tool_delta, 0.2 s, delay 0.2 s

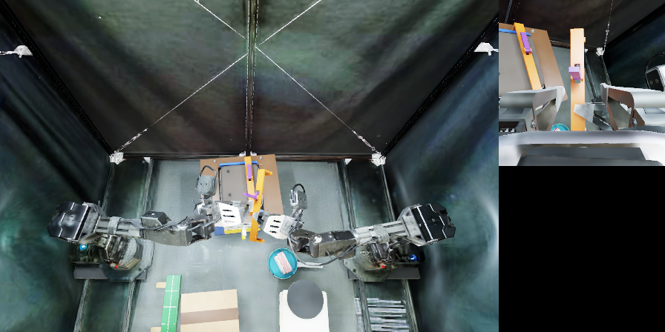R 42 894 278, -64 52 56, -67 -74 -8, 6. L 0 834 294, 63 53 57, 75 -62 -25, 42. Camera 1238, 2 90 45, 100 -2 0

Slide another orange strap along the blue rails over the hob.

R496512494497500500494 L493494519496501498501
